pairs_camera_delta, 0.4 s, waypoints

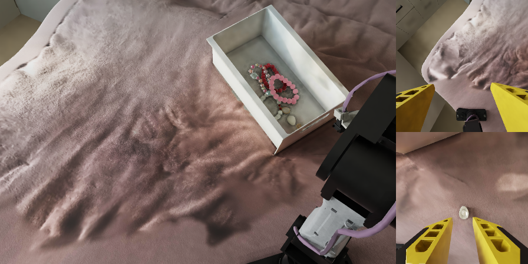R 322 75 764, -4 44 90, 93 -31 20, 34. L -379 -27 490, -17 13 98, 96 -22 19, 94. Camera 706, 1 -59 -81

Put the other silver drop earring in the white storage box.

R: position x=+0 y=+7 z=+21 rotation rx=-0.5 ry=+0.7 rz=+0.1 grip=-1 | L: position x=+0 y=+0 z=+0
